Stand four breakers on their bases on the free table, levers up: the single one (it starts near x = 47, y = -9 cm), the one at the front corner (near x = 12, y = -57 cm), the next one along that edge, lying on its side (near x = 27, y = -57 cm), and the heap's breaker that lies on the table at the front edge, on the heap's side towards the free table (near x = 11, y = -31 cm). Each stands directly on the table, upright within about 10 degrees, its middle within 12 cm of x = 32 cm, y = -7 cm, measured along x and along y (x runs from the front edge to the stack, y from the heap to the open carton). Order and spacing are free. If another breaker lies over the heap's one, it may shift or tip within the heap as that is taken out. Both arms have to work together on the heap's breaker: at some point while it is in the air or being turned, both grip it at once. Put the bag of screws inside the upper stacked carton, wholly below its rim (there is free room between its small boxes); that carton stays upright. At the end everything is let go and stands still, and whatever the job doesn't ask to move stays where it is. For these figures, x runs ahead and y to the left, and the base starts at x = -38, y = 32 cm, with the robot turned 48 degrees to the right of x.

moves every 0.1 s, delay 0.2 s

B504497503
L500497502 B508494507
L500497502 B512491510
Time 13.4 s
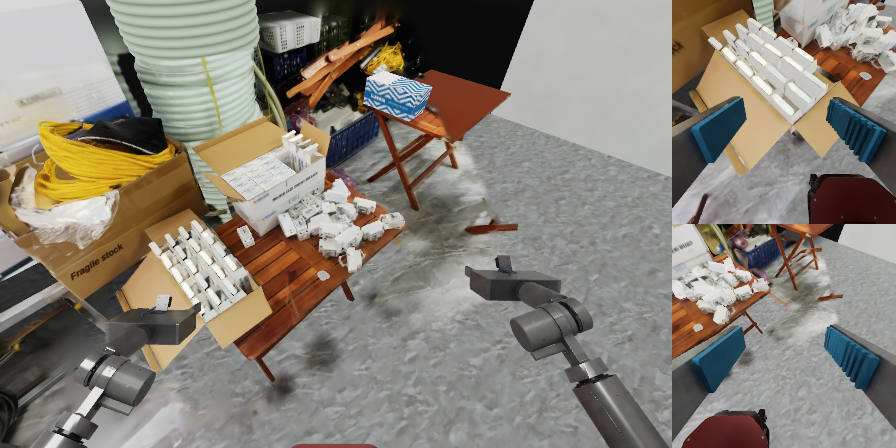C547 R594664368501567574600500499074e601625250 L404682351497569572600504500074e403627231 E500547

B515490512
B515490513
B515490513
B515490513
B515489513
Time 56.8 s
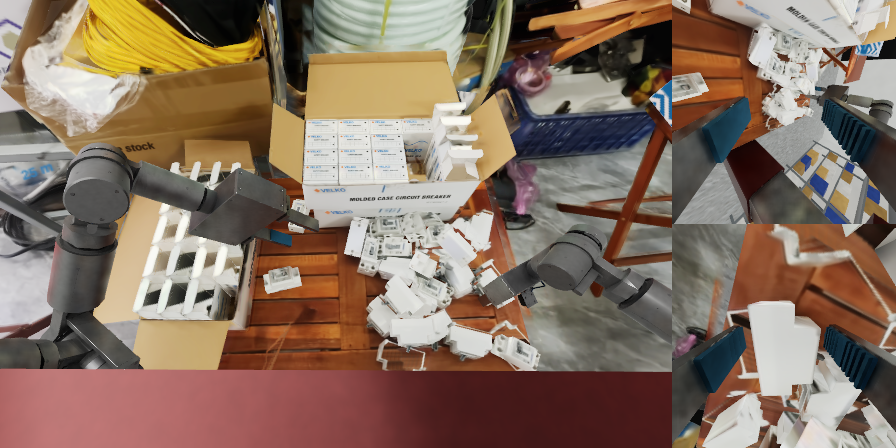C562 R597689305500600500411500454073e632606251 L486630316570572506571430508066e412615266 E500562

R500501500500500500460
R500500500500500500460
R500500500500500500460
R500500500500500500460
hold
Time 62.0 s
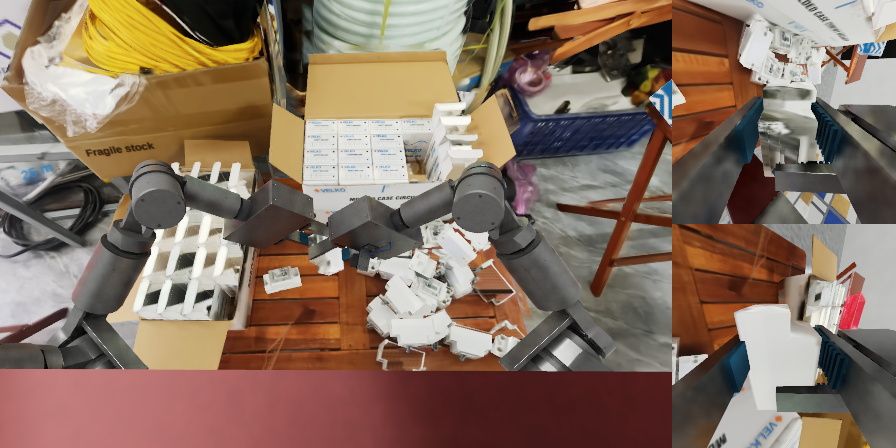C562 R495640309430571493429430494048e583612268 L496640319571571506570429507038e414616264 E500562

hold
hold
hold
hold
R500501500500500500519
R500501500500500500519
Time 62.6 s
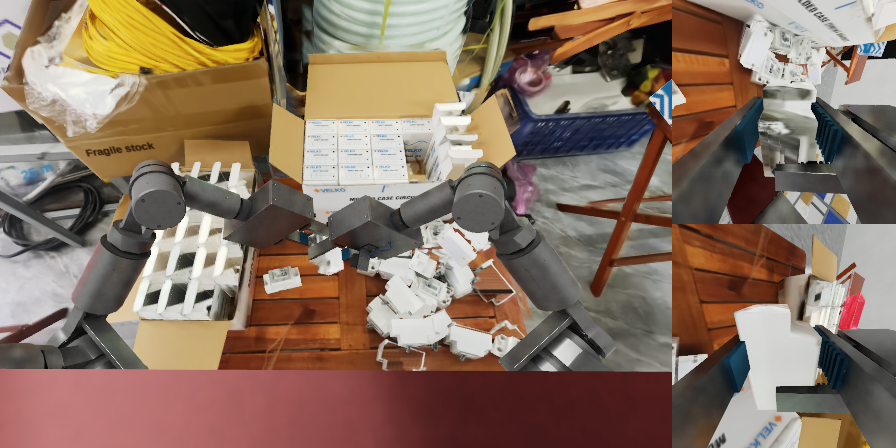C562 R495640309430571493429430494048e583612268 L496640319571571506570429507038e414616264 E500562

R500500500500500500510
hold
hold
hold
R507493500
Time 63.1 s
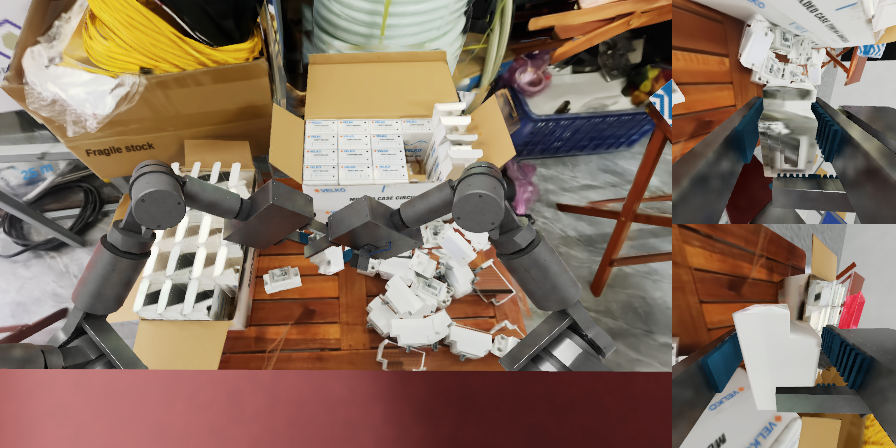C562 R495640309430571493429430494067e584612268 L496640319571571506570429509038e414616264 E500562

R514486501
R531486498501495496500 L492508499500501501490
R546487494501490492500 L484517497501503501490
R552500489501485488500e525488520 L482523490505514507490e479496507
R554513485502481485500 L482525484508524513490
R555518484503481483500 L484521484510527515490
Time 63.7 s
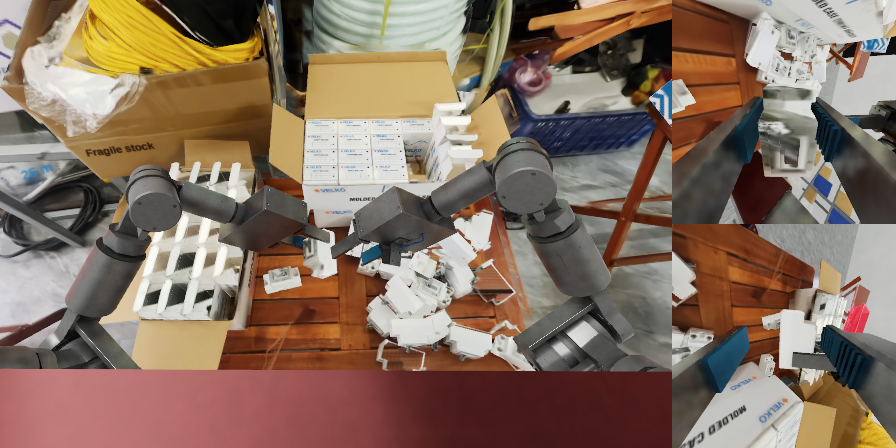C562 R510635306438577486425436485067e590609273 L492645317569572503572431502038e411616264 E500562

R554518483502481483500 L486519484511528515490
R554518483502480483500 L487519483511529515490
R554518483502480483500 L487519483510530515490
R554518483502480483500 L487519484510529515490
R554518483502480483500e508503494 L487518484511529516490
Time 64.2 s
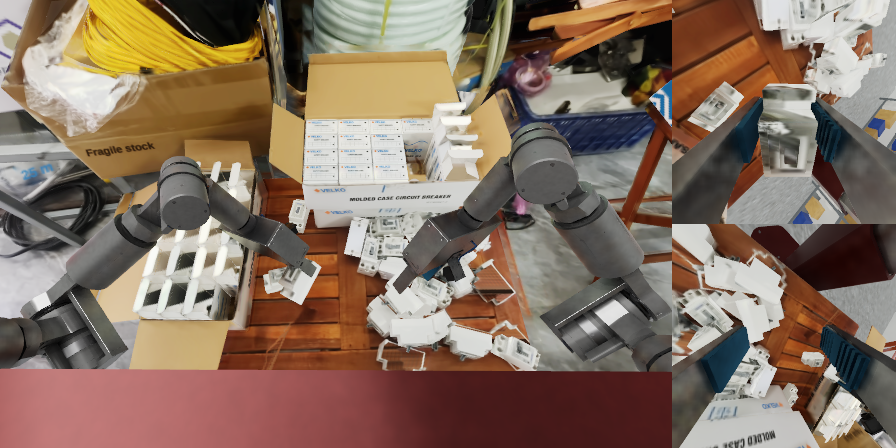C562 R540644297473592473420463452067e600605279 L484656307543589488575457449038e407610275 E500562

R554518483502480483500e509505491 L487519484511530516490e521502498
R553518483502480482500 L487519485511529515490e523508491
R552520483502482484500 L490521485509525513490
R550522482502484487500 L491524487508523512490
R544524482501489490500 L494531493505513507490e514517474
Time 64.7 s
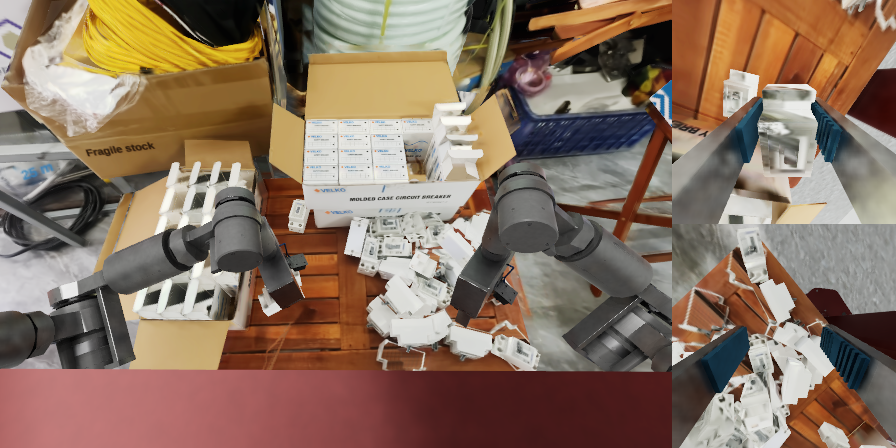C562 R569654288515596475438489422067e607605275 L477667299509599493542490410038e415609277 E500562

R538526483501493493500 L499536496502503502490e507516475
R532527483501496496500 L499533498
R528527483 L500528499
R521520488 L500520499e508508483
R514513492 L500513500e511509481
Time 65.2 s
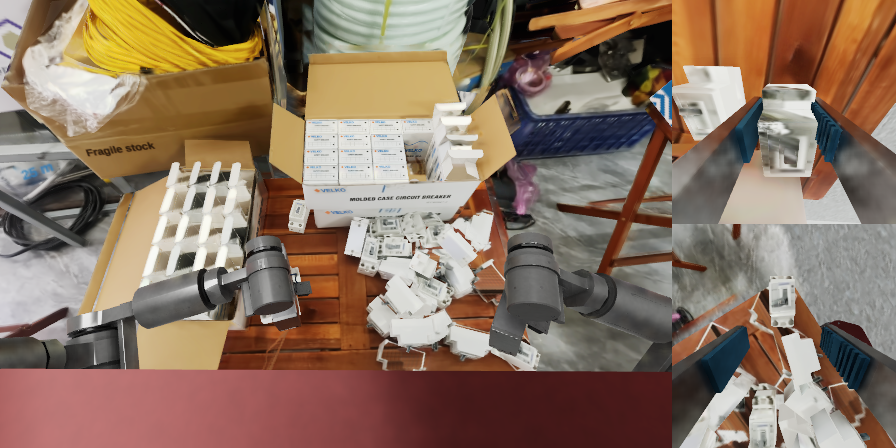C562 R590668278532593481450499413067e620607265 L475683296499600498526499403038e419614268 E500562

R506507496 L500506499499500500523
R502502499 L500501500500500500523
L500500500500500500514
hold
hold
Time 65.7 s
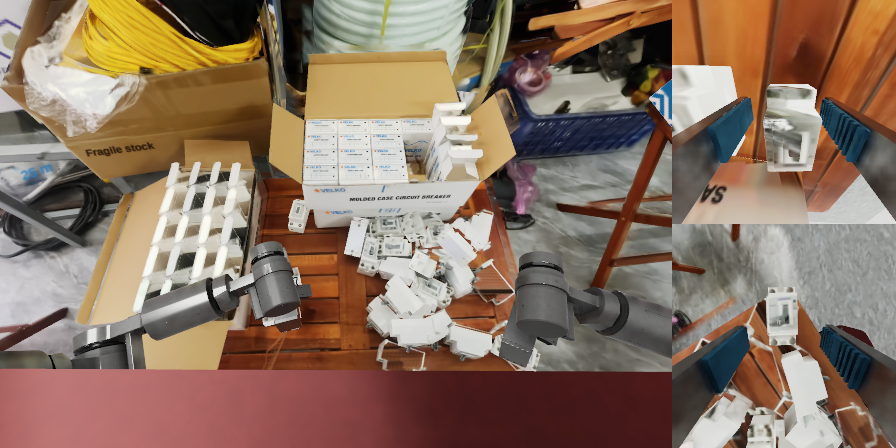C562 R596672275532593481450499413067e626607260 L475688296499600498526499403061e422616264 E500562

hold
L500489500
L500477500
L500465505501497499500e511500495
L500457510502494499500e516499497
L500473529505481497500
L500491549508470494500
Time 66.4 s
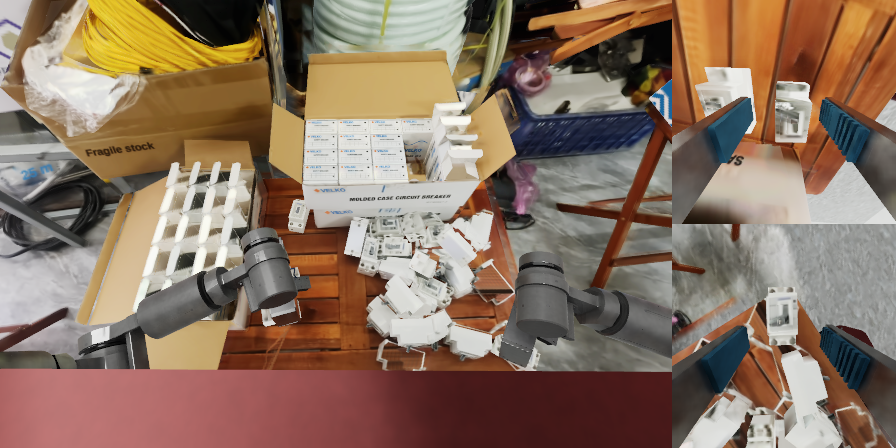C562 R596672275532593481450499413067e626607260 L475676297500600499528499404061e424616264 E500562

L500498555509467494500
L500499555509466494500
L500499555509467494500
L500499555509467494500e502489518
L500499550509470494500e499488521
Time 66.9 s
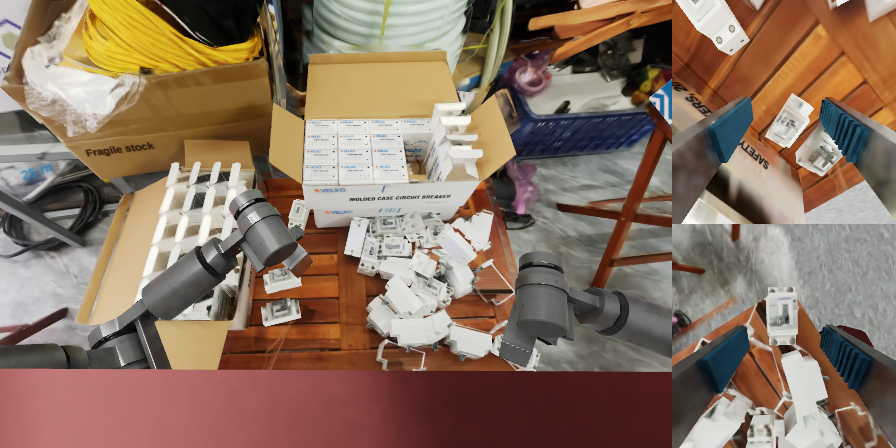C562 R596672275532593481450499413067e626607259 L475671324505598517577507436061e429613266 E500562

L498499547508473495500
Re497503497 L499499533505481497500
Re497503497 L501498521504488498500
L500500510502494499500e494494511
L500500502e491497509
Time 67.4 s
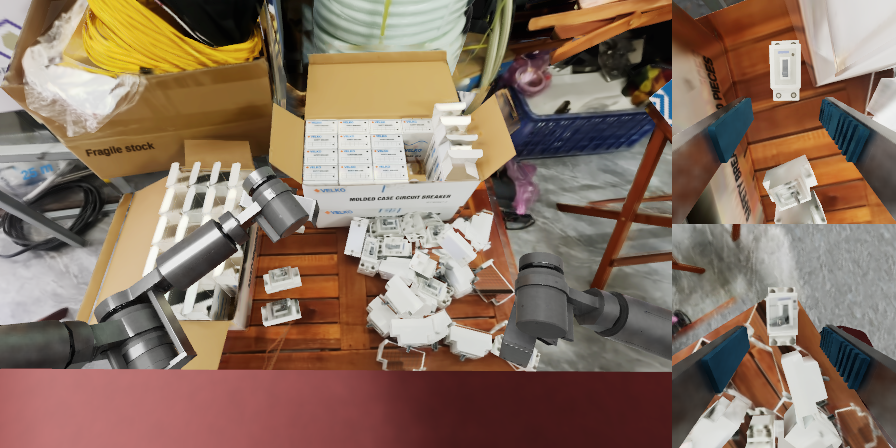C562 R596673275532593481451499413067e626607259 L475671347501595532598505481061e432608273 E500562

hold
hold
hold
L500509502502501499495
L500517505505502498494
R504511499 L499522506505502498500
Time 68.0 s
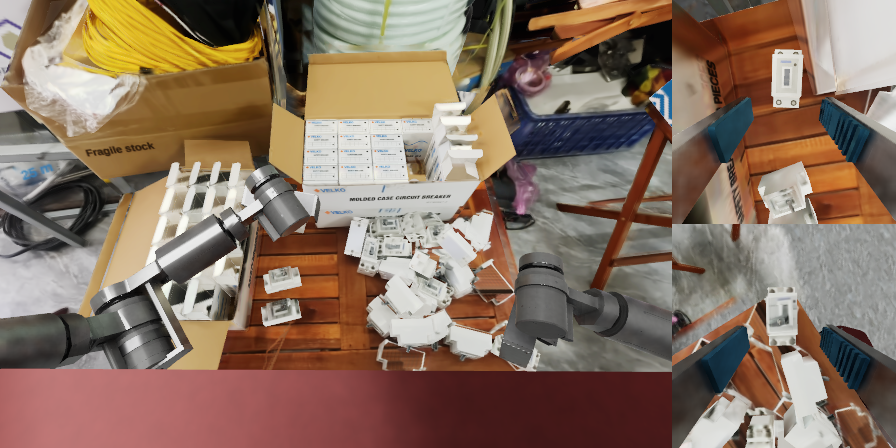C562 R596673275532593481451499413066e626607258 L475671349502594534599504484060e430607276 E500562

R508522497500499500500 L500524507504501498500e486503501
R510526495 L500522507503501498500e490499506
R510528495 L500519508
R509523495 L501516507
R507518496 L502512507
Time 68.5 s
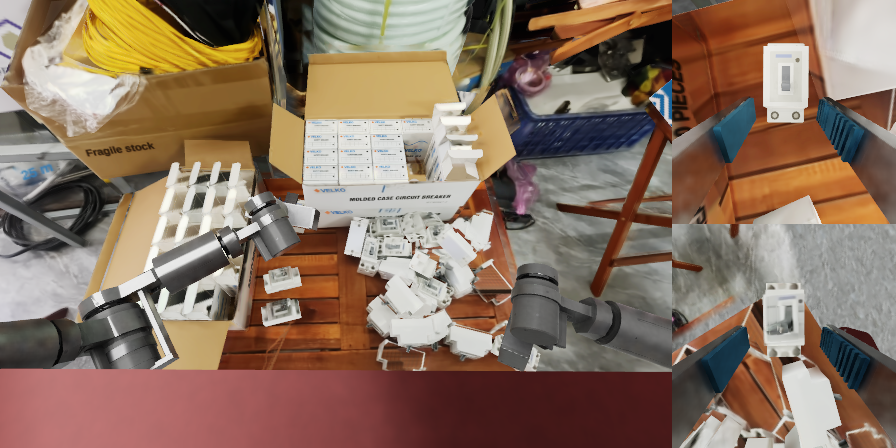C562 R599682274532593481451499413066e628607255 L475683352506591540598502482056e426609275 E500562

R503510498500500500460 L501506504500500500460
R501502499500499500460 L500501501500500500460
R500500500500500500460 L500500501501500500463
R500501500500500500462 L500500500500500500463
R500500500500500500462 L500500500500500500463
